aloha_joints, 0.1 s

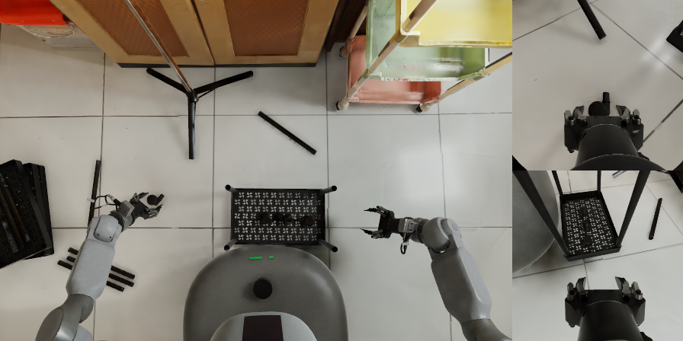R joints -67 26 7 83 8 4 -54, 314 -354 139, 11 52 -85, 98 -21 0, 65. L joints 56 -36 7 -61 -27 11 31, 389 434 22, 36 -27 -89, -61 -79 0, 72. Camera 350 -3 1492, 10 2 -99, 0 -100 -2
[0.974, -0.635, 0.123, -1.058, -0.475, 0.195, 0.544, 0.75, -1.169, 0.449, 0.123, 1.453, 0.135, 0.070, -0.951, 0.67]

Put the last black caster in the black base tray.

[0.975, -0.634, 0.125, -1.061, -0.474, 0.197, 0.542, 0.71, -1.169, 0.449, 0.123, 1.453, 0.135, 0.070, -0.951, 0.68]
